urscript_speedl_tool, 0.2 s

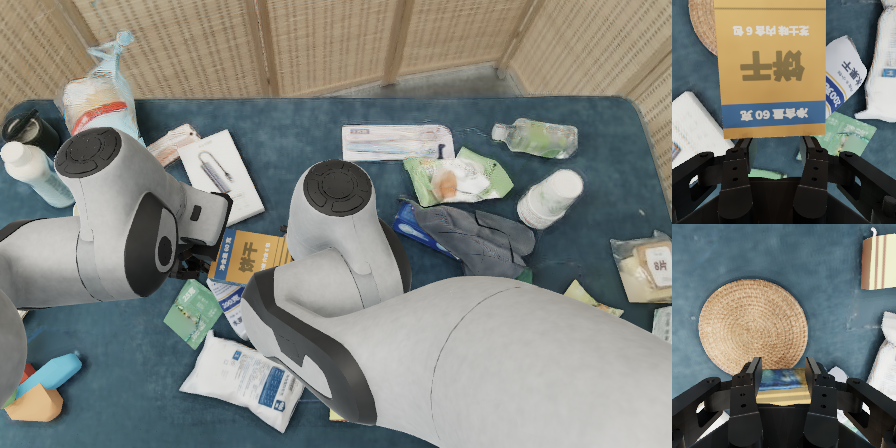R -27 745 197, -12 99 1, -18 -2 -98, 40. L -197 742 223, 13 99 -2, -19 0 -98, 40. Camera 858, 2 94 35, 100 -2 0

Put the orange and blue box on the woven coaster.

speedl(in_tool([0.116, -0.067, -0.010, 0.01, -0.02, -0.01]), a=5) # right
rq_move(136) # right
speedl(in_tool([0.114, -0.066, 0.022, 0.00, 0.00, 0.00]), a=5) # left
rq_move(135) # left
